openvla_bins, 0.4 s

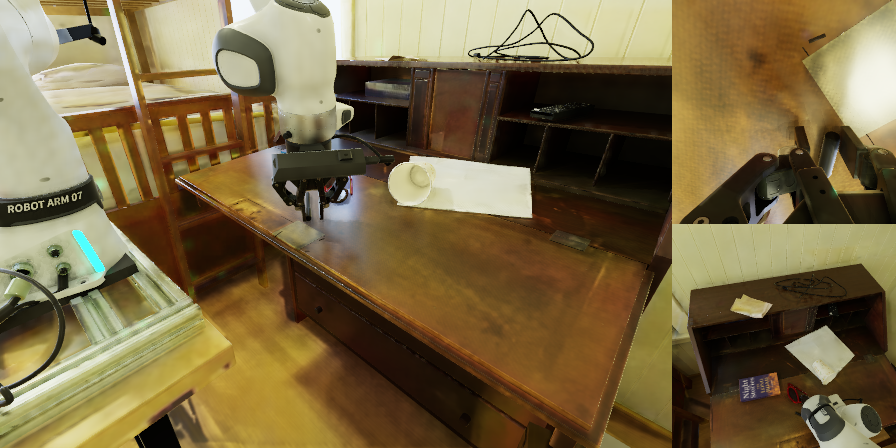R -46 -21 638, -1 75 67, -99 10 -13, 30. Camera 299, -3 -87 -49

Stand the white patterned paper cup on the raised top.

139 95 115 129 137 132 204
